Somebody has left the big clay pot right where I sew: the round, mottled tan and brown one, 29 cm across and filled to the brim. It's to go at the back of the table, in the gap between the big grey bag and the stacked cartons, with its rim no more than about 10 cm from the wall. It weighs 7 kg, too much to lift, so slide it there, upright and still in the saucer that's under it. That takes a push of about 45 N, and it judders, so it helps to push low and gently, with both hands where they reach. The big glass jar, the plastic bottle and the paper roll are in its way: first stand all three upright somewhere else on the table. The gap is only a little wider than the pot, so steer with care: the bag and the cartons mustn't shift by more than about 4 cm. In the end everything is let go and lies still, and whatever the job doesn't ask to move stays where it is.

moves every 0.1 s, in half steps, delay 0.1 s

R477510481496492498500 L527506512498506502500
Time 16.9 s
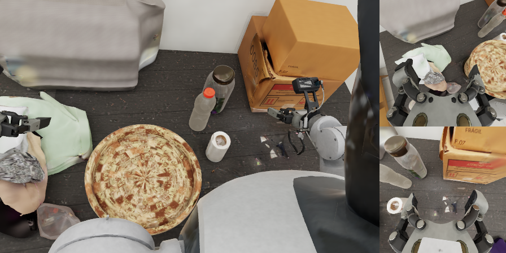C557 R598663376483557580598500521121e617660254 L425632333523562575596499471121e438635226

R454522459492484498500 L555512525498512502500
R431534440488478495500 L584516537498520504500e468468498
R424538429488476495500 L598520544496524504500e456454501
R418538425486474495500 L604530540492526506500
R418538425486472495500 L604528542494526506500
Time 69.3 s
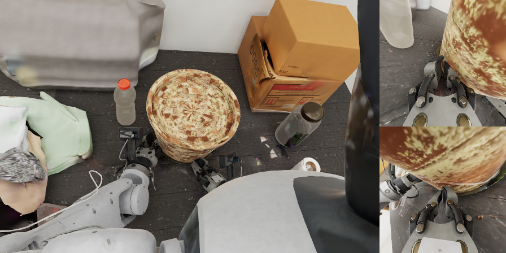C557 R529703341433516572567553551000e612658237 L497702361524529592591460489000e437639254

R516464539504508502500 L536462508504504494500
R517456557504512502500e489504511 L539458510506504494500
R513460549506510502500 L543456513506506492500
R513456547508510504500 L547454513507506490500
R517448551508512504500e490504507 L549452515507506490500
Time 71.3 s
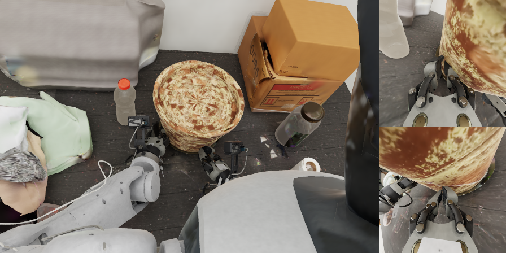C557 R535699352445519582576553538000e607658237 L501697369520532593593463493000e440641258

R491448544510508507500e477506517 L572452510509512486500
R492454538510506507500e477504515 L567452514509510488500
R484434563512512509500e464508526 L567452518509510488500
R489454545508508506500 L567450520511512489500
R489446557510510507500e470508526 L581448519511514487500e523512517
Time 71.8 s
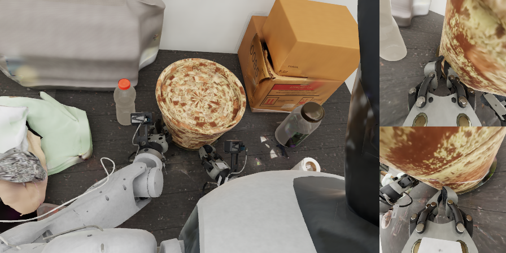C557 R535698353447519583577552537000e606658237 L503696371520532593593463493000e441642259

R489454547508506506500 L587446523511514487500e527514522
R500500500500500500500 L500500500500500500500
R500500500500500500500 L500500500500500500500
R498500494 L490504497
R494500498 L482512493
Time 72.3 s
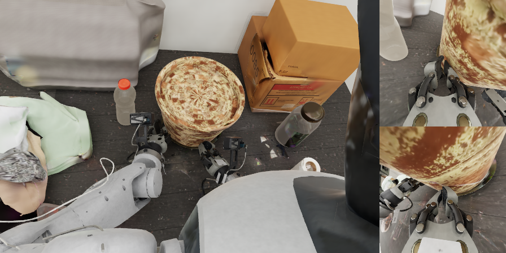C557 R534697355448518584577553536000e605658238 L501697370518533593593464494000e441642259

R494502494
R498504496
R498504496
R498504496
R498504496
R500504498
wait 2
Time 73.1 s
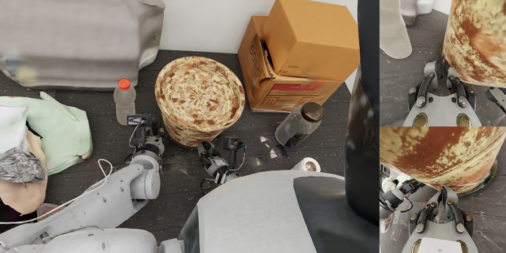C557 R534697355448518584577553536000e604658238 L500698370518534593593465495000e441641259

hold
R494510494 L499508520502506496500
R486520491502500502500 L500516536504514494500
R480524495 L498518542504514494500
R478520503504500502500 L504518536504516494500
R481512511506500502500 L508518527504516492500
R483512513 L507518522504516494500
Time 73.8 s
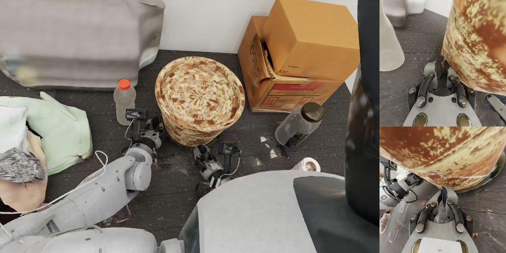C557 R530702354449516584576553537000e602659240 L501701377531528591590459482000e442642264

R491500517 L511506513502508498500
R497488516 L516492505
R501484514 L524484495
R503482514 L522482495
R505480516502502502500 L524480495
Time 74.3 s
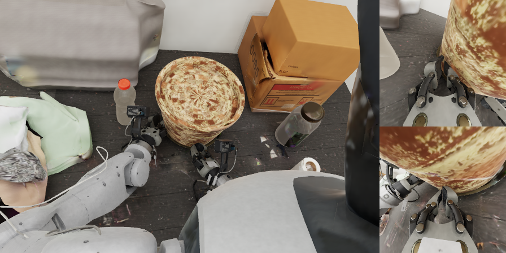C557 R529702356448516584576553537000e601659242 L502701380534527590589459479000e444642266

R509476519 L528476498
R513472519504506502500 L532472500502504496500
R517468519506508502500 L538468500502506494500
R517464523506508502500 L542464502504506494500
R517464525506508502500 L546460503504506494500
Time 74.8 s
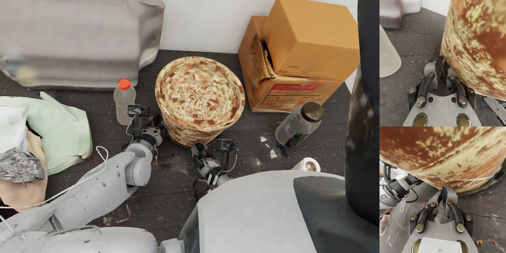C557 R529701356449517584577554536000e601659241 L502701379532530590590460481000e443641266

R518462529508508502500 L552456505506508492500
R518460531508510502500 L556452507507510490500
R518458531508510502500 L560450510509508490500
R518458529508508504500 L562450510509508490500e516510505
R518458527510508505500 L564452510509510490500
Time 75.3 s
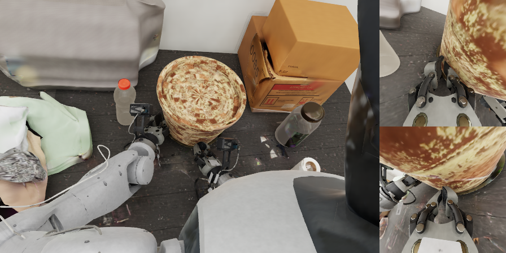C557 R531701357452519586578553532000e600659240 L503700379531532590590461483000e443641266

R516458527510508503500 L564450510509510490500e515508509
R516458529510510503500 L569450512509512490500e519510509
R514460527508508504500 L569450512509512488500
R511462525508508504500 L567450514509512488500
R508462527508508504500 L567448516509512488500
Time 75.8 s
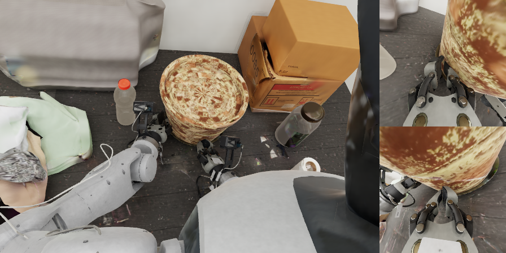C557 R534699359456519588580553529000e600659240 L505699381531533589591461482000e444642266

R506462528508508502500 L567448518509514488500
R506462528508506502500 L569446518511514489500
R506462528508506502500 L569444518511514489500
R506462530508506502500 L571444518511516489500
R506464532508506502500 L573444518509518488500
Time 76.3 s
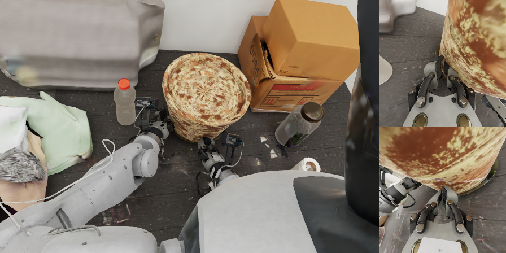C557 R535698361460519590581553525000e598659240 L507698384533533588590461480000e445642269

R506464532510508503500 L573444518509518488500
R506464530510508503500 L573444516507516486500
R506464528508506504500 L573446514505516484500
R508464529508506502500 L585442517503518480500e521504523
R510456539510508505500e489502515 L581446521501518482500
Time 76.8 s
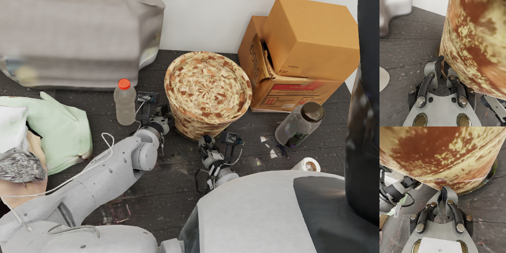C557 R536698363463518591582553523000e597659241 L507698386535534587590461479000e446641271

R512462535508508502500 L613434525501522478500e530506534
R515450555510512505500e486504525 L585440523505514486500
R506460540508508504500 L629424526505522478500e538510534
R500500500500500500500 L500500500500500500500
R500500500 L500500500500500500500
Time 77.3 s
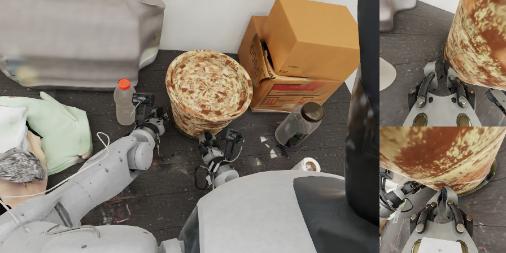C557 R536697365466518592582554520000e595659242 L505700386536538585589459481000e445641271

R496498494 L486502499
R496498496 L474516494498496504500
hold
hold
hold
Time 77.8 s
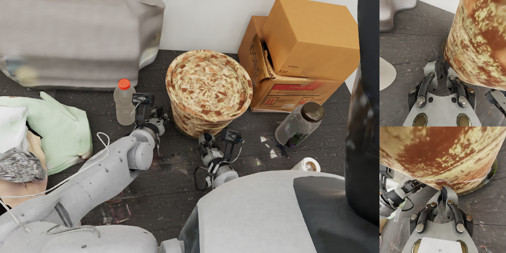C557 R536697364465518592582553520000e596659242 L504701386535538586590460481000e445641271

hold
R504510498504492502500 L512506507506498498500
R506524498506482502500 L523510513512496495500
R512536507506478498500 L530516508514496493500
R511530517506478498500 L524518503512496495500
R511512521504488500500 L520510499506498498500
R511498521 L520496499
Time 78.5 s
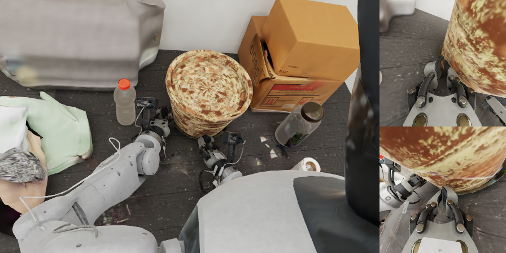C557 R536702365451513586577554535000e602660247 L509702389533527590588458480000e452645272

R503488514 L518488497
R507482514 L520484497
R513476517 L522480497
R517472519 L526474500
R521468521 L530470500502504496500
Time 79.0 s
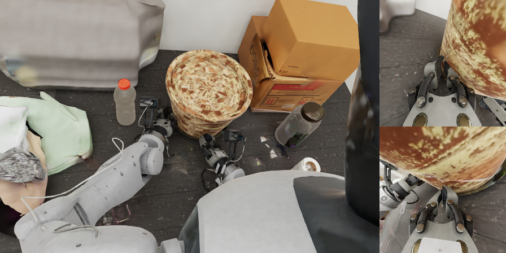C557 R536702365449516585576554536000e603661248 L510701389531529591590459482000e452645272

R523464525506504500500 L534466502502506494500
R522464529506504500500 L540464504504506494500
R524462533506506502500 L544460509506506494500
R528458538508506504500 L548456509506506494500
R532456538510506503500 L551452511506506494500
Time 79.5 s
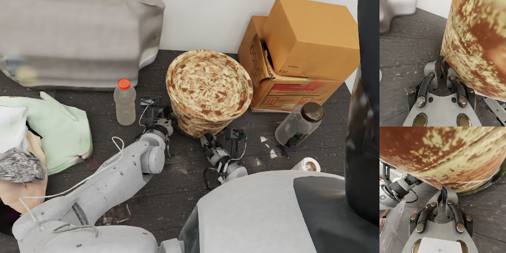C557 R538701366448518584576554536000e604661247 L510700388530531590590460484000e452645272

R528456538510506503500 L553452511506508492500
R526456538510506503500 L555454511507508490500
R524456535510506503500 L557454511507506490500
R524456535510506503500 L557454511507506490500
R520456533510504505500 L557454513505508490500
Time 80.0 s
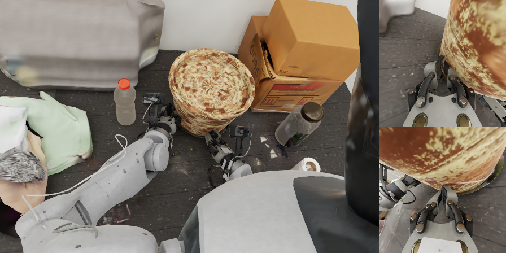C557 R542700368450518584577553535000e606661248 L512699390529532590590460485000e453645273

R518456533510504505500 L555454513505508490500
R516456533510504503500 L555452513507506488500e520506507
R516456533510502503500 L555452515507506488500e522508507
R514456533510502505500 L555452515505506488500
R512456533510502505500 L555452515505506488500
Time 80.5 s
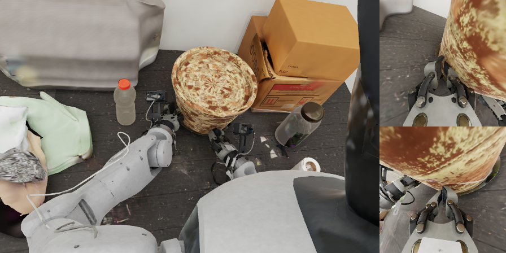C557 R544699370450518585577553534000e607661249 L514698391529534590590458487000e455646274

R512454533510504505500 L565446518505508488500e519502517
R516454535510504503500 L571444520505508486500e523502519
R520452537510504503500 L565446520505506488500
R522454537510504505500 L591432525507510484500e531502526
R526452540510506505500 L571444520505508486500
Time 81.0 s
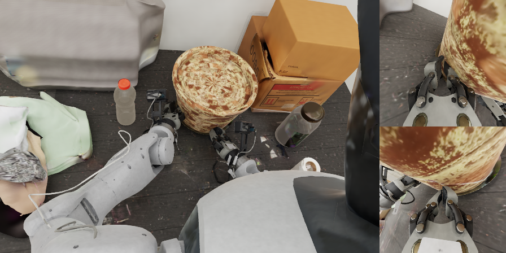C557 R546699372449518584577554535000e607661249 L515698393528536589589456490000e456646275

R516458529510502503500 L561450514507508488500
R516452535510502505500e499502514 L555448513509508488500e515500513
R516462533508504502500 L561448514507508488500
R512462531508504502500 L557450513507508488500
R506462526508502504500 L553452513507508490500
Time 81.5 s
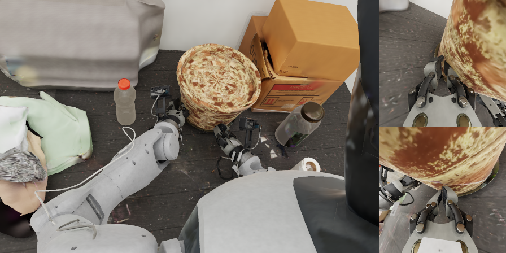C557 R549697374450518585577553534000e608661250 L518697394528537589588454491000e458646277

R508462527508502504500 L553452513507508490500
R510464527510502503500 L555452513507508488500
R509464525510502503500 L553454511507508488500
R507464522508502502500 L552454509509508490500
R505464520508502504500 L552454507508508492500
